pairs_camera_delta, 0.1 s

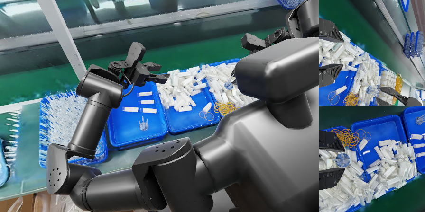R 327 -118 915, -38 44 81, 8 -86 50, 37. L 15 -139 879, 64 -15 75, 62 68 -39, 50. Camera 885, 0 -50 -86

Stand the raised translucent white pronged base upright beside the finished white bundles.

R: position x=+111 y=+19 z=-13 rotation rx=-0.5 ry=+11.9 rz=+15.4 grip=-37 | L: position x=+0 y=+0 z=+0 rotation rx=+0.0 ry=+0.1 rz=+0.1 grip=+1
